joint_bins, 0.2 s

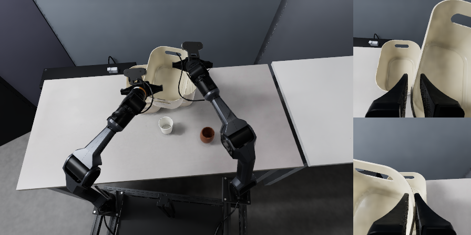R joints 32 107 -113 -24 51 36, 502 -130 347, 81 3 -58, -3 -100 -9, 8. L joints -51 98 -98 38 55 -53, 408 73 333, 81 -6 -59, -3 -100 6, 17. Camera -144 -29 1062, 46 -2 -89, -9 -100 -2

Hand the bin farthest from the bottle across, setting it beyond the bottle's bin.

128 128 128 128 128 128 0 128 128 127 129 129 127 114
